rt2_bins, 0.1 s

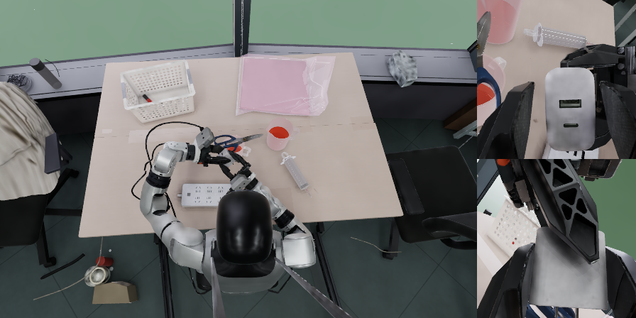R 294 55 183, 64 71 30, 49 -67 56, 48. L 301 54 188, 12 -90 -41, -88 -29 38, 45. Camera -45 20 981, 39 -1 -92, 0 -100 1

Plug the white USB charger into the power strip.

0 128 128 128 128 128 128 145 128 128 128 128 128 128 205
